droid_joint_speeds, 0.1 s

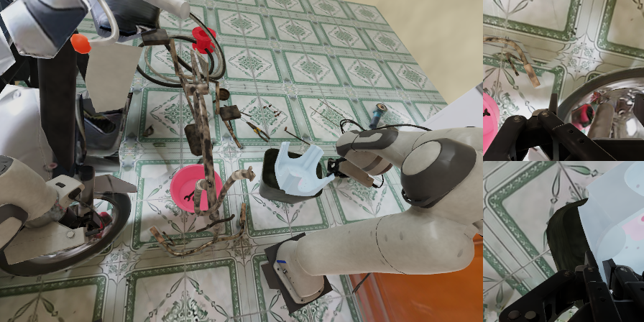R joints -9 -5 -44 -153 1 146 -7, 257 -698 401, 3 11 -99, 74 67 9, 12. L joints -68 -36 49 -157 25 120 -41, 301 271 483, -16 0 -99, 4 100 -1, 76. Camera 65 -4 1218, 40 -33 -86, -36 -91 19

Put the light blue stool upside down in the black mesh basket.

[0.08, 0.00, -0.09, 0.00, -0.02, 0.01, 0.01, 1.00, 0.00, 0.00, 0.00, 0.00, 0.00, 0.00, 0.00, 0.13]
